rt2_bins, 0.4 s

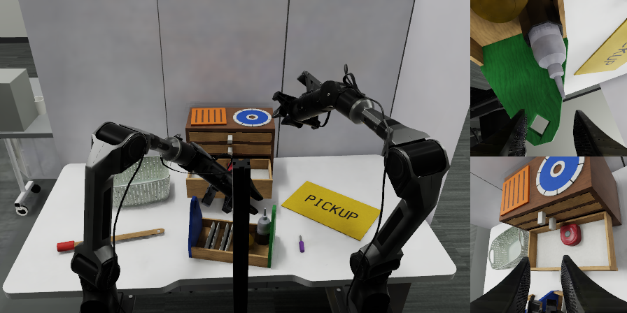R 354 -133 351, 67 46 -59, 0 -79 -62, 26. L 240 -60 147, -11 -77 -63, 89 -36 27, 39. Camera -657 28 870, 84 -3 -54, -4 -100 0

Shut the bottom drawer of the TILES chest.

0 128 128 128 128 128 128 192 135 131 124 143 74 108 153
